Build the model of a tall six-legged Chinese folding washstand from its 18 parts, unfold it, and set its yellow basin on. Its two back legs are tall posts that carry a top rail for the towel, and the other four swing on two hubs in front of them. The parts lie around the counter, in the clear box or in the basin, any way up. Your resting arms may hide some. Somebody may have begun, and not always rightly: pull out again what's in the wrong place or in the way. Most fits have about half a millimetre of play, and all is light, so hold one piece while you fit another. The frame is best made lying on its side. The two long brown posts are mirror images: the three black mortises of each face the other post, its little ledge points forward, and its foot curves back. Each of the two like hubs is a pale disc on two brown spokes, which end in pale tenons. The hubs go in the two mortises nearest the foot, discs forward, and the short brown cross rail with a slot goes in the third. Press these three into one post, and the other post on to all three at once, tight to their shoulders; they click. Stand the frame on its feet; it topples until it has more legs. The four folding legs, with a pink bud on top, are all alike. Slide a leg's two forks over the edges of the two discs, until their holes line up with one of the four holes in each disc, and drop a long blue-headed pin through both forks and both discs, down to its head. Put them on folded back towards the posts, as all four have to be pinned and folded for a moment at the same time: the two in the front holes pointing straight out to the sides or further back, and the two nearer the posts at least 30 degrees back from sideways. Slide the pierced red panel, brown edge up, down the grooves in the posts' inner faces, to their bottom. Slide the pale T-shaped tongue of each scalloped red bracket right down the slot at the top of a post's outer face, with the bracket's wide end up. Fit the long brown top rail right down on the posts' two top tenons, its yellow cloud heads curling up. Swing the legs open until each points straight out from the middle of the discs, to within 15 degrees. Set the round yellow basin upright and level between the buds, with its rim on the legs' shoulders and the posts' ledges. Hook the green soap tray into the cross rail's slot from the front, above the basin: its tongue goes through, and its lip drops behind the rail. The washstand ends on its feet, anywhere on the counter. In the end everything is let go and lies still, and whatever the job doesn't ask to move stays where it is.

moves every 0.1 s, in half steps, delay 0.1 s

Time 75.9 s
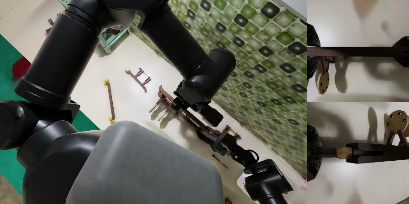C581 R558712245448571548568501573016e590605152 L529682273499600499432499427016e482577313

L497506497
L497502497
hold
hold
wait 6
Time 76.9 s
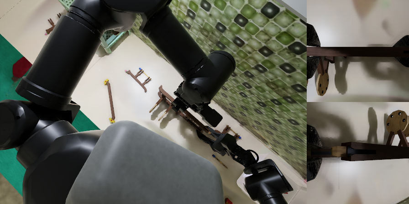C581 R558712245448571548568501573016e590605152 L529683273498600499431498427016e483578312

L500502500
L500504500
L500508500
L501512502501498502490
L500512503e509490492
L500512500e508488493
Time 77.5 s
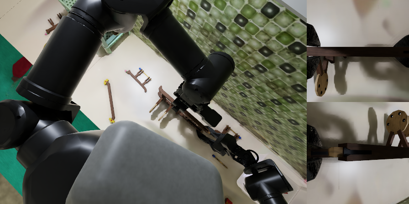C581 R558712245448571548568501573016e590605152 L529685273498600499432498427016e484578312

L500508506
L500508503
L501508504
L500510503
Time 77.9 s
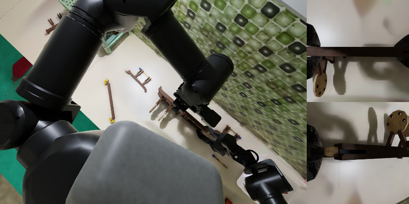C581 R558712245448571548568501573016e590605152 L529686273498600499432498427016e484577311

L501510502
L500512503
L498512501
L497512500
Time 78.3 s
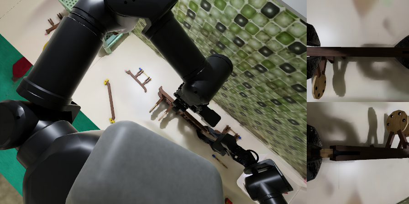C581 R558712245448571548568501573016e590605152 L529688273498600499432498427016e485578311

L498510501
L500510500
L500512500
L497514500
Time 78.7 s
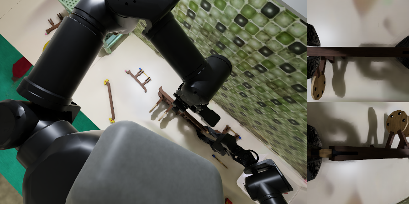C581 R558712245448571548568501573016e590605152 L529689273498600499432498426016e485579311

L497514500
L497516500
L497516500
L497514500
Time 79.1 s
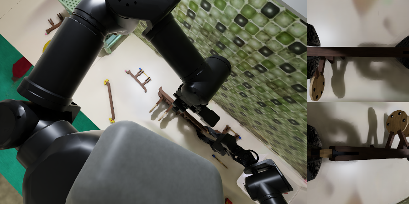C581 R558712245448571548568501573016e590605152 L529690273498600499432498427016e485579311

L499510498
L499510498
L499510498
L499510498
L499510498
L499510498
L499510498
L499510498
L499510498
L499510498
L499510498
L499510498
L499510498
L499512498
L499512498
L499512498
L499514498
L499514498
L499514498
L499514498
L499514498
L499514498
L499514498
L499514498
L499512498
L499512498
L499512498
L499512498
L499512498
L499512498
R500500500500500500514 L499512498
R500500500500500500514 L499512498
R500500500500500500512 L499512498
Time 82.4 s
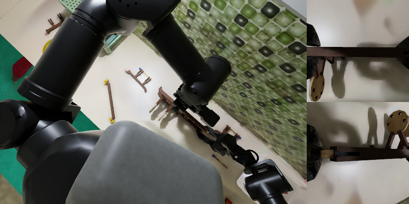C581 R558712245448571548568501573020e590605152 L529690273498600499432498426016e485580311

R500500500500500500506 L499512498
L499512498
L499512498
L499512498
